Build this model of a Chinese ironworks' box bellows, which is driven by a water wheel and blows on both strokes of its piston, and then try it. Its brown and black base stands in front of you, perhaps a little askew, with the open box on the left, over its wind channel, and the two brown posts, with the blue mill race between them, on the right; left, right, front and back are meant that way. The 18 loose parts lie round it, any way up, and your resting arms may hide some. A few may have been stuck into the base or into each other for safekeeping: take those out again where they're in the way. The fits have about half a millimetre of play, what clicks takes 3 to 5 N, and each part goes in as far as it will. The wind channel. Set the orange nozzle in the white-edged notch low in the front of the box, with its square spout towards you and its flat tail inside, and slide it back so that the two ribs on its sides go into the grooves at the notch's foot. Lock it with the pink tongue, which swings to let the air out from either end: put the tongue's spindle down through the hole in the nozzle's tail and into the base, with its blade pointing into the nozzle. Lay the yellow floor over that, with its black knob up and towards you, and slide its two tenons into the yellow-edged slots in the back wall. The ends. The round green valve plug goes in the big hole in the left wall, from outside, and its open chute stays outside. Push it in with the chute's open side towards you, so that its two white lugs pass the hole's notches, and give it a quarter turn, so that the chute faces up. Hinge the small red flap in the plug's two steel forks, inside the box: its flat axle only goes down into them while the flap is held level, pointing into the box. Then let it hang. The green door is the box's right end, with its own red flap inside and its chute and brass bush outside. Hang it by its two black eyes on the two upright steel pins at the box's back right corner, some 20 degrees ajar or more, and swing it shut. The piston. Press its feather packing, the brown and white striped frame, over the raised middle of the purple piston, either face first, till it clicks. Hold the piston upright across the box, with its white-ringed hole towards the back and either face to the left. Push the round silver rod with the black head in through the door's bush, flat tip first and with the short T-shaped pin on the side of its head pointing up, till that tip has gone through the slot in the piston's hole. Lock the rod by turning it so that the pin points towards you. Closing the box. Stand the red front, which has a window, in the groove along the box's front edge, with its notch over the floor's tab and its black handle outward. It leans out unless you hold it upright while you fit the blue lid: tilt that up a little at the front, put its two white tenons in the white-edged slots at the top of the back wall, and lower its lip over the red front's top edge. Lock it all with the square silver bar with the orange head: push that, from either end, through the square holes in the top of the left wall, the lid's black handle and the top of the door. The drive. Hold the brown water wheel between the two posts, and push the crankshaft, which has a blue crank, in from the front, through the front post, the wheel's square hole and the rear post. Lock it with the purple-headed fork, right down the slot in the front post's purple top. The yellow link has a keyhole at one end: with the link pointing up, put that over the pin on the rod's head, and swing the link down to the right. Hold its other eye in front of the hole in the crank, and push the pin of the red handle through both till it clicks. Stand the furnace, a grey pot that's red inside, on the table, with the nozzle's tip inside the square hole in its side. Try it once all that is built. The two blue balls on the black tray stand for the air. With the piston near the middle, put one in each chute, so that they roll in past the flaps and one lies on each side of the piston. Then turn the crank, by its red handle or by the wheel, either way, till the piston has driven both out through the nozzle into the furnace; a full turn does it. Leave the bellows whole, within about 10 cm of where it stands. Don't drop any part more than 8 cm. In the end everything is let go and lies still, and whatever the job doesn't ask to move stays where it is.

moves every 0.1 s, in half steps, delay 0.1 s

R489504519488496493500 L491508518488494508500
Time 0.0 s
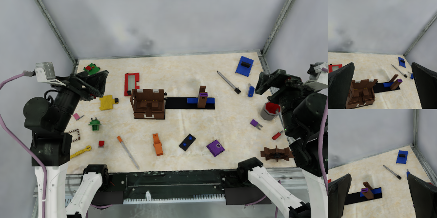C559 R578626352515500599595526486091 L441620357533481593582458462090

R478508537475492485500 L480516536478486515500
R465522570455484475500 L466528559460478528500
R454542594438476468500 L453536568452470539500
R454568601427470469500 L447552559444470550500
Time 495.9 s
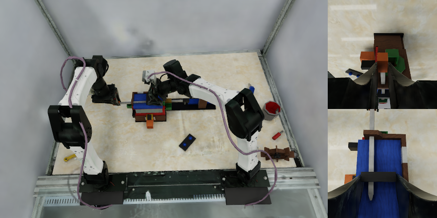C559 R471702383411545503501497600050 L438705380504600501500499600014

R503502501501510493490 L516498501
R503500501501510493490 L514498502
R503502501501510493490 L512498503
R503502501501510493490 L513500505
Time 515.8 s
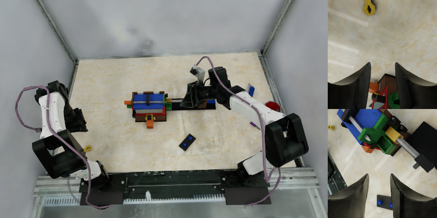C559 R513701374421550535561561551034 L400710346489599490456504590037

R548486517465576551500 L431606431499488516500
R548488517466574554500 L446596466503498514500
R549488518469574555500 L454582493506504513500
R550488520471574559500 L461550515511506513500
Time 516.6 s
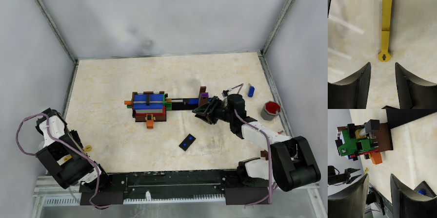C559 R527713370436544562535590473034 L392728335484598490450501587037

R535472539494560561500 L487512504
R512466556503546547500 L488510503
R496474569509534536500 L488508503
R481472574516524523500 L490508503
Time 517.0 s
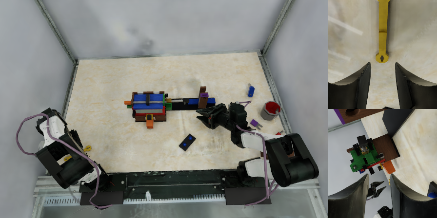C559 R530717373443541571508589455034 L391728336483598490451500587037

R472464574522516518500 L494506501
R479442566529512515500 L496504500
R491432554532512511500
R500436536529510508500
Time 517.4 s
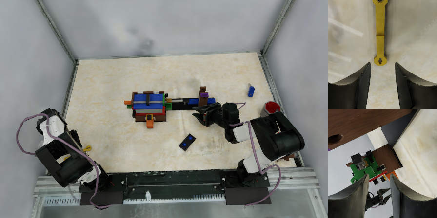C559 R527720379444539573503589454034 L390729336482598490452500588037

R501444524524508508500
R500450522521506507500
R499450521521506507500
R500456518521506506500
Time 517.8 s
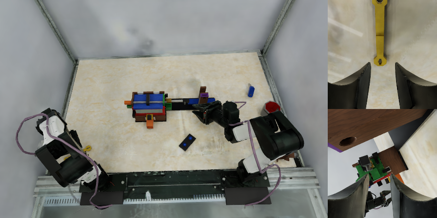C559 R527718381445536575501590457034 L390729336482598490452500588037

R500462513515504504500
R501470511512502503500
R501480506508500503500
R499490503
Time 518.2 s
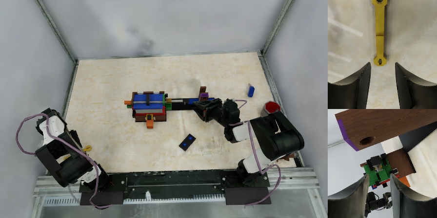C559 R527714383445530578499593463034 L390729336482598490452500588037

hold
hold
R501506497
R501506497
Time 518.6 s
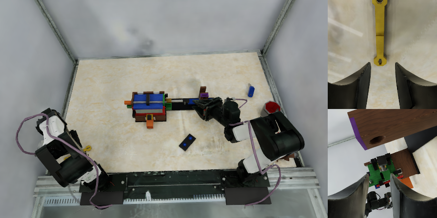C559 R526712383445528579498594465034 L390729336482598490452500588037

R501506497
R501506497
R501506497
R498506496
R498506496
R499506498
R502506499
R501506497 L498512496501500502490
R499506498 L496526491500500504490
R499504498 L497524490500500504493
L490524494502500508500
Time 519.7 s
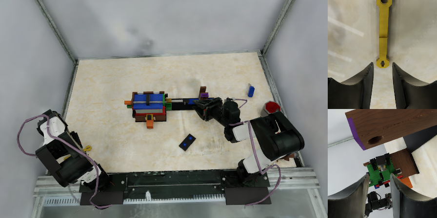C559 R527713383445529579498593464034 L391732334483598488451502587028

L483520502504502509500
L483522502504502509500
L484516503504502507500
L485514505504502507500
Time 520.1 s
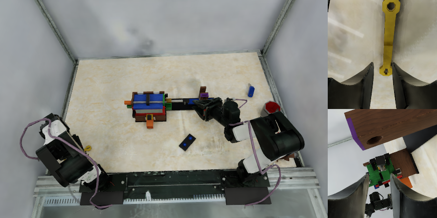C559 R527713383445529579499593464034 L390735333481598489450501587028

L485514505503502505500
L488514503503504505500
L488514503
L489512505503504505500
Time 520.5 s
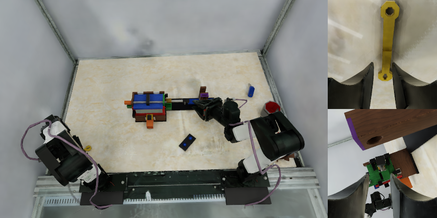C559 R527713383445529578499593464034 L390737333481598489451500587028

L489510505
L489508505
L490506503
L492504502
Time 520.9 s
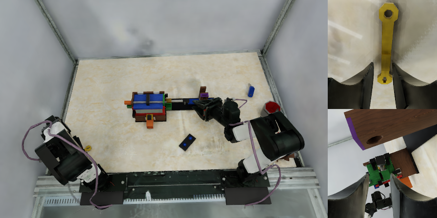C559 R526713383445529578499593464034 L389739333480598490451499587028

L492504502
L493502504
L493502504
L495500503
